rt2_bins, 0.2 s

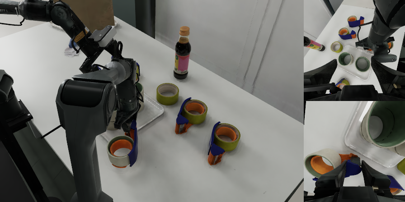R 261 -92 89, -1 -5 -100, 88 48 -4, 40. L 293 29 230, 36 -49 -80, -90 -41 -15, 99. Camera -74 -582 749, 48 54 -69, 75 -66 0

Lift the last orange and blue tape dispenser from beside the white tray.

0 133 128 133 140 131 107 255 128 128 128 128 128 128 0
